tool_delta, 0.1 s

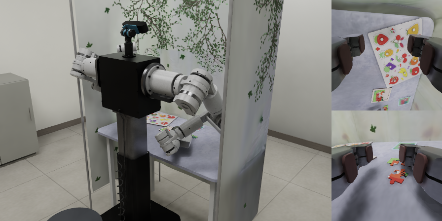R 119 831 1894, 20 14 97, 96 17 -23, 68. L -237 752 2179, 17 97 20, 64 -26 73, 102. Camera 869, 0 34 94, 100 0 0

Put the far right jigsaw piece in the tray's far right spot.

R512537482494501504499 L500500500500500500500
